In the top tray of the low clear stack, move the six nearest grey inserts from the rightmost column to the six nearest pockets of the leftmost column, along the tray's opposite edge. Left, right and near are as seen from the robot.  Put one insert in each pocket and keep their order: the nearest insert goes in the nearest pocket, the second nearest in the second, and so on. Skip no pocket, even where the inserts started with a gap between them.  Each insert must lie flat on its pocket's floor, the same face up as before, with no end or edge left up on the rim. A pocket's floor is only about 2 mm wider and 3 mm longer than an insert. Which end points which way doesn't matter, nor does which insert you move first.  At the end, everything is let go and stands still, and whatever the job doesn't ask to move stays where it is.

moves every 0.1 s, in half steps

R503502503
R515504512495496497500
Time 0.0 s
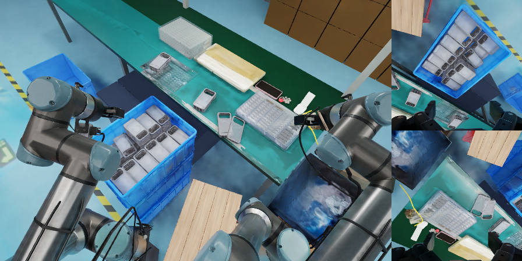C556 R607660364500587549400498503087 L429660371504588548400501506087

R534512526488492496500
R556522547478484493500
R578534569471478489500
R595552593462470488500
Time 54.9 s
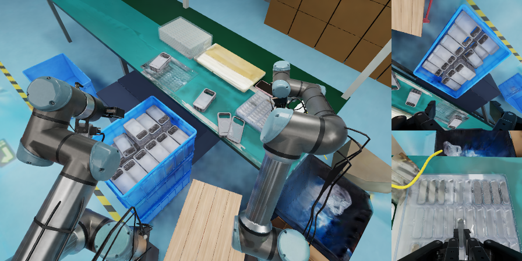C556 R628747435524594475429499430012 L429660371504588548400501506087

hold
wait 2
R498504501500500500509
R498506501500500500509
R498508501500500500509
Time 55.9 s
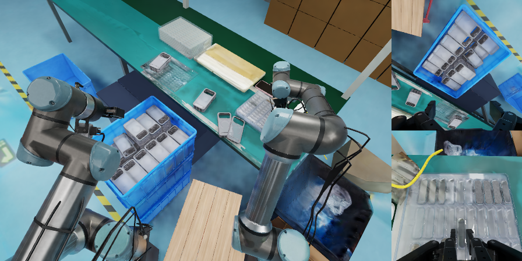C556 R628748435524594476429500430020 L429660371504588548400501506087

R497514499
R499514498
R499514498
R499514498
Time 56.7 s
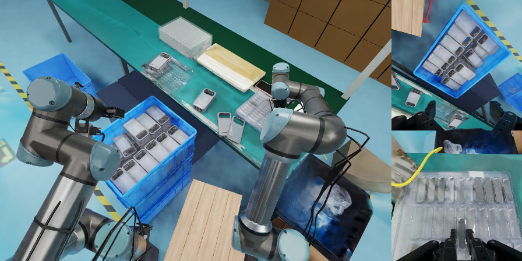C556 R628750435524594476429500430020 L429660371504588548400501506087

R500512500
R500510500
R500508500
R499506498
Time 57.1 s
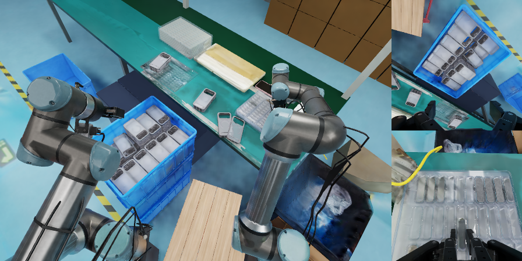C556 R628751435524594476429500430020 L429660371504588548400501506087

R499506498
R499504498
R497504499
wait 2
R500502500500500500491
R500502500500500500491
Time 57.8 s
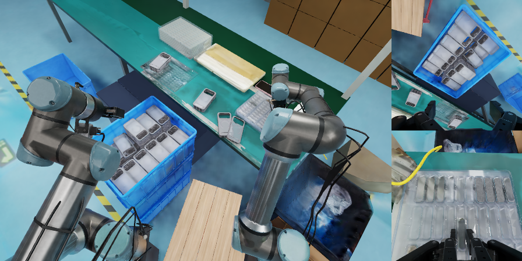C556 R628751435524594476429500430020 L429660371504588548400501506087

R500500500500500500491
hold
R497488499
R497476499
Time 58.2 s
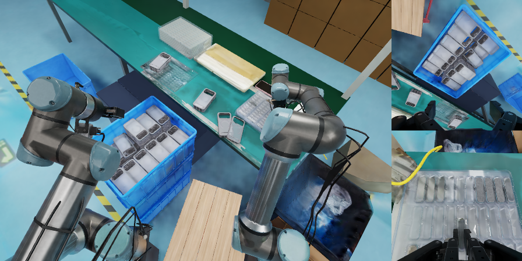C556 R628751435524594476429500430013 L429660371504588548400501506087

R497470499
R500472500
R501476502
R499482503
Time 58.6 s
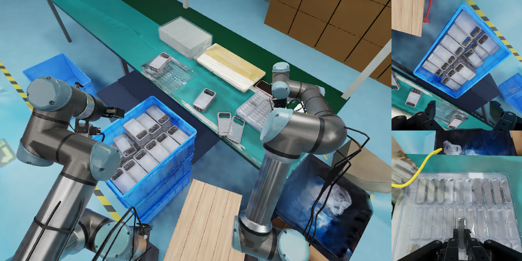C556 R628749435524594475429499430013 L429660371504588548400501506087

R501488502
R499490503
R499492503
R499492503
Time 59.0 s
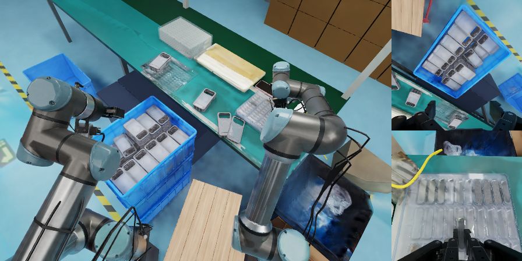C556 R628748435524594475429499430013 L429660371504588548400501506087

R500494500
hold
hold
hold
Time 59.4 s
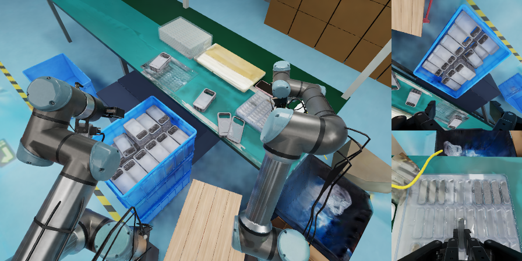C556 R628747435524594476429500430013 L429660371504588548400501506087

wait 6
R491500510
R482498517
R480498517
R474498522
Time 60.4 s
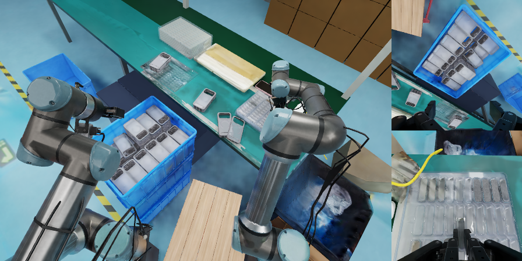C556 R627747436524594476429500430013 L429660371504588548400501506087

R470498523
R467498526
R463496529
R468498525
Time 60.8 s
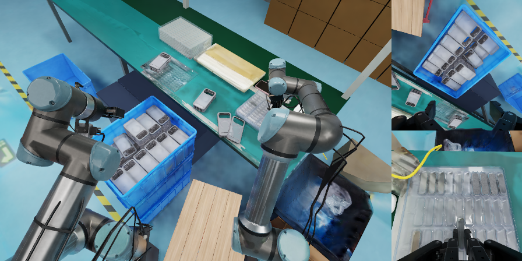C556 R623746439524594476429500430013 L429660371504588548400501506087

R467498526
R467498526
R465498527
R462498530
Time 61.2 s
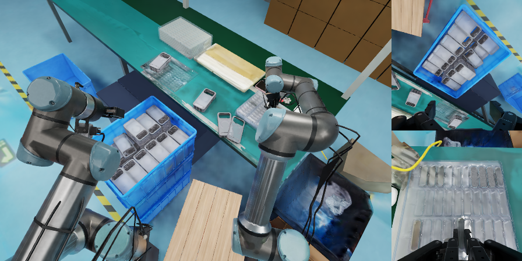C556 R620746442524594476429500430013 L429660371504588548400501506087

R468500524
R468500525
R467500526
R465500527
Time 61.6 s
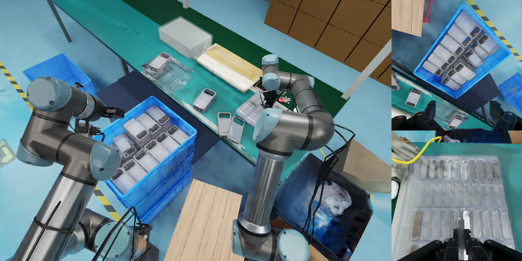C556 R616746445524594476429500430013 L429660371504588548400501506087

R462500530
R468500524
R468502525
R467502526
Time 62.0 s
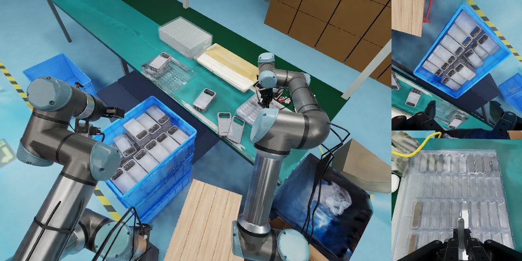C556 R612746448524594476429500430013 L429660371504588548400501506087

R465502527
R462502530
R468502524
R468502525
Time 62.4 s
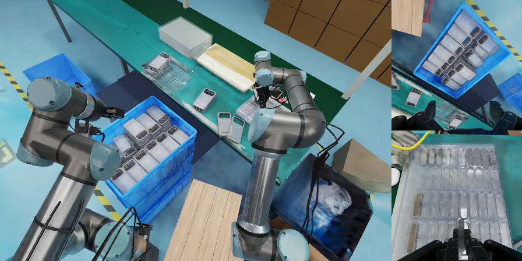C556 R608746452524594476429500430013 L429660371504588548400501506087

R467504526
R465504527
R465504527
R468504524
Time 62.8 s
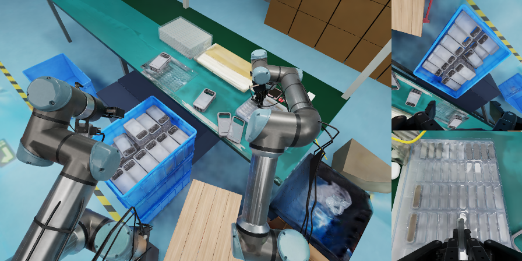C556 R604746454524594476429500430013 L429660371504588548400501506087

R470504523
R473504520
R475504519
R477504518
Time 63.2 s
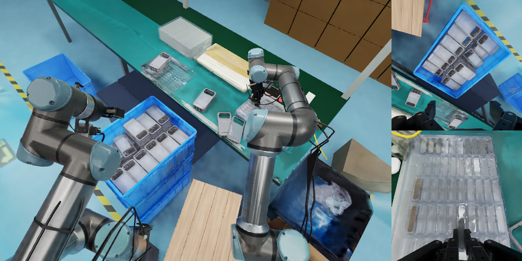C556 R601746457524594476429500430013 L429660371504588548400501506087

R478504516
R480504515
R482504515
R483504512
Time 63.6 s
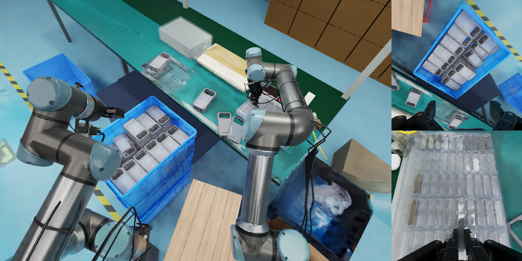C556 R599747459524594476429500430013 L429660371504588548400501506087

R485504511
R486502509
R488502508
R490502508
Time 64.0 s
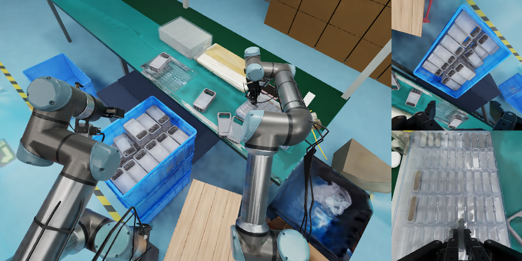C556 R597747460524594476429500430013 L429660371504588548400501506087

R490504508
R489504506
R491504505
R491504505
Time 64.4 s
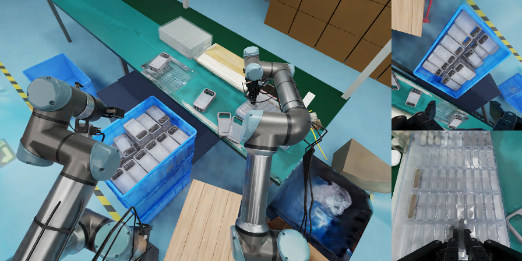C556 R596747461524594476429500430013 L429660371504588548400501506087

R491502505
R491502505
R491502505
R491502505
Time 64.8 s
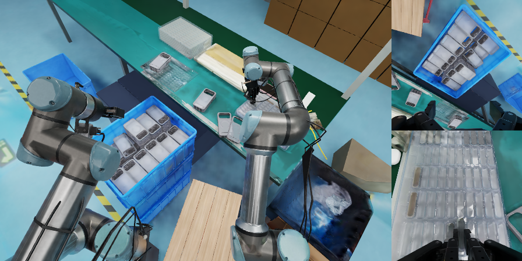C556 R595747462524594476429500430013 L429660371504588548400501506087

R491504505
R491504505
R493504504
R493504504
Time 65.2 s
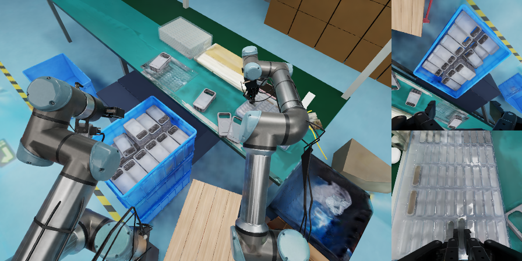C556 R594747462524594476429500430013 L429660371504588548400501506087

R495502504
R495502504
R496502501
hold
